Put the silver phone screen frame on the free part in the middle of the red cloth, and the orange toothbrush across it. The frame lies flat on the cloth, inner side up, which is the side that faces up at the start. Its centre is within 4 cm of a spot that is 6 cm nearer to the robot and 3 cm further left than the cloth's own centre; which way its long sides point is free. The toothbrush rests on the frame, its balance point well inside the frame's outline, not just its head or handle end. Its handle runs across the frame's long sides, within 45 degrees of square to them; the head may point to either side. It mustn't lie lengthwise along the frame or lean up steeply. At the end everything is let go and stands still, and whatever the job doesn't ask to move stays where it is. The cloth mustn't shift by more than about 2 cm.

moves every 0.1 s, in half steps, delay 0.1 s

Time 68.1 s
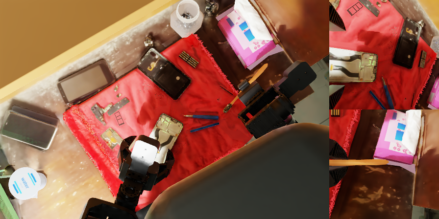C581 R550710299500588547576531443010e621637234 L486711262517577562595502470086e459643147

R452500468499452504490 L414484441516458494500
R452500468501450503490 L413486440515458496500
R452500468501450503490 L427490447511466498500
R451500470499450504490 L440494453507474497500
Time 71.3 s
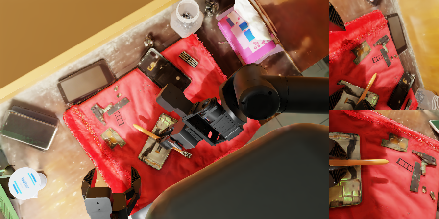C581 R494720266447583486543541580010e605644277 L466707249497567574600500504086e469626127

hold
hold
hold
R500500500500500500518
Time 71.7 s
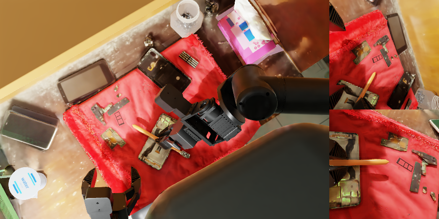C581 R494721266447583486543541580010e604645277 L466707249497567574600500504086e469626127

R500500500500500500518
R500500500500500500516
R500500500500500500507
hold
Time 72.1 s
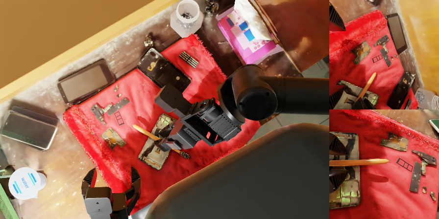C581 R494721266447583486543541580026e604645277 L466707249497567574600500504086e469626127

hold
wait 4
R506476502
R512452503500502500500
R535434523502514501500
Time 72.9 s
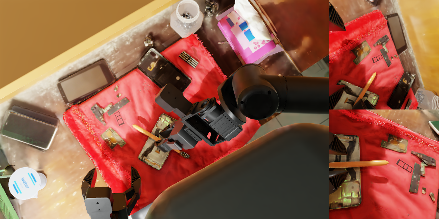C581 R495716266447583486544541580027e608642277 L466707249497567574600500504086e469626127

R556428532502524501500
R574444544501528498500
R582458550500528500500
R574474547501522498500
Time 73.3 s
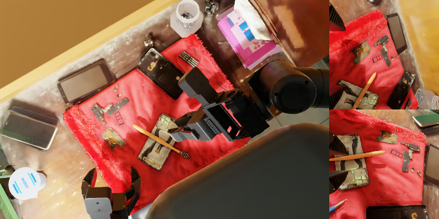C581 R508705275445583497558541570027e620633277 L466707249497567574600500504086e469626127

R558480531501514498500
R529488514500506500500
R512496503e510494492
Re502504489
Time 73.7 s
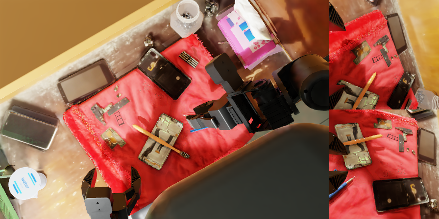C581 R515702280445584501563540567027e628624278 L466707249497567574600500504086e469626127

hold
hold
hold
hold
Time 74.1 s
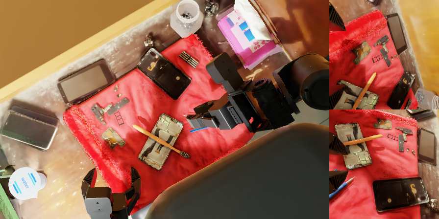C581 R515702280445583501563541567027e628624277 L466707249497567574600500504086e469626127

hold
hold
hold
hold
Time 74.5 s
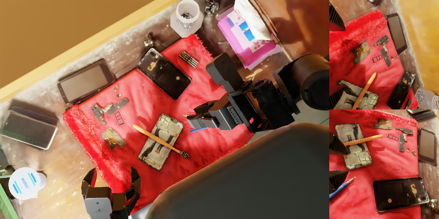C581 R515702279445584501563540567027e628624277 L466707249497567574600500504086e469626127

hold
hold
hold
hold
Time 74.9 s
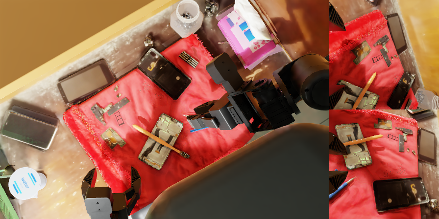C581 R515702279445584501563540567027e628624277 L466707249497567574600500504086e469626127

hold
hold
hold
hold
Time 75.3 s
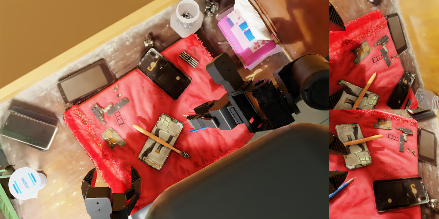C581 R515702279445584501563540567027e628624277 L466707249497567574600500504086e469626127

done
